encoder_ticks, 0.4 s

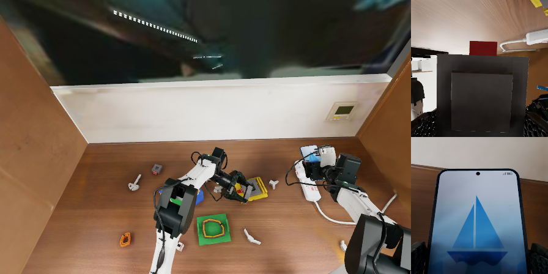R joints -23 94 58 4 -18 -19, 458 -377 184, 87 -1 -50, 6 -99 13, 76. L joints -25 129 101 -54 64 -90, 348 -75 131, -32 -84 -43, 90 -41 13, 60. Camera -49 68 882, 69 2 -72, 0 -100 -3
1790,3115,2714,2094,1838,1827,76,1759,3521,3199,1430,2777,1021,60

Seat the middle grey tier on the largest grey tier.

1712,3203,2826,1999,1740,1730,63,1741,3548,3199,1486,2834,968,48
